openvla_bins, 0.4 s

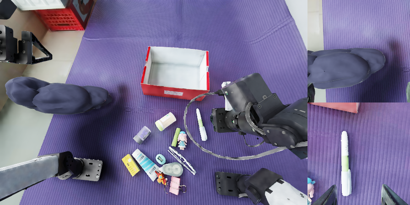R 223 52 443, 2 6 100, 100 -7 -1, 48. L -325 -125 341, 9 -8 99, 99 8 -8, 98. Camera 560, -4 -40 -92

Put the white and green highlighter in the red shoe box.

116 151 144 117 129 112 122 128 128 128 128 128 128 255
